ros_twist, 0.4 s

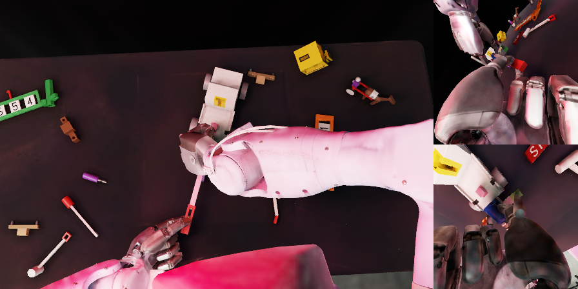R 418 25 73, 47 -20 -86, -36 -93 3, 24, tips -51 -72 198, -47 -105 199, -28 -75 101, -8 -76 93, 11 -84 84. L 255 88 69, 39 -92 -3, 0 4 -100, 10, tips -43 86 191, -43 104 190, -28 79 97, -7 80 91, 12 87 82. Camera 240 24 946, 20 -2 -98, -11 -99 0

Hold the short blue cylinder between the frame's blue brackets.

right_twist: {linear: {x: -0.003, y: 0.002, z: 0.001}, angular: {x: 0.00, y: 0.00, z: 0.00}}
right_gripper: {position: 0.000}
right_thumb: {thumb_x: 0.000, thumb_y: 0.000, thumb_z: 0.000}
right_index: {index_x: 0.000, index_y: 0.000, index_z: 0.000}
right_middle: {middle_x: 0.000, middle_y: 0.000, middle_z: 0.000}
right_ring: {ring_x: 0.000, ring_y: 0.000, ring_z: 0.000}
right_little: {little_x: 0.000, little_y: 0.000, little_z: 0.000}
left_twist: {linear: {x: 0.001, y: 0.001, z: -0.002}, angular: {x: -0.13, y: 0.10, z: 0.00}}
left_gripper: {position: 0.000}
left_thumb: {thumb_x: 0.000, thumb_y: 0.000, thumb_z: 0.000}
left_index: {index_x: 0.000, index_y: 0.000, index_z: 0.000}
left_middle: {middle_x: 0.000, middle_y: 0.000, middle_z: 0.000}
left_ring: {ring_x: 0.000, ring_y: 0.000, ring_z: 0.000}
left_little: {little_x: 0.000, little_y: 0.000, little_z: 0.000}
